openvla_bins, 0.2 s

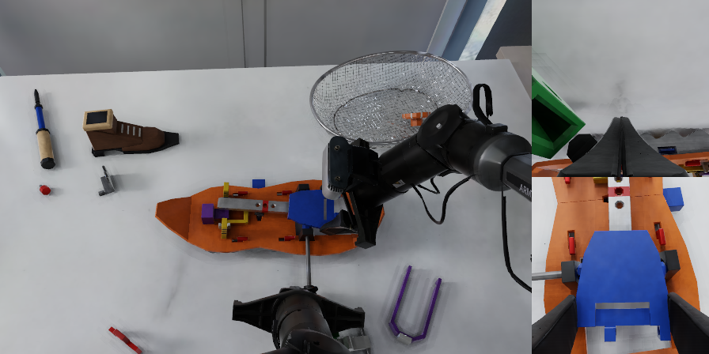R 97 47 667, -55 40 73, 7 -85 52, 66. L 40 171 625, -1 -6 100, -100 -7 -1, 0. Camera 643, 0 -56 -83

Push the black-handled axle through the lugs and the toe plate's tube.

129 126 129 126 126 124 64 134 129 121 125 127 131 0
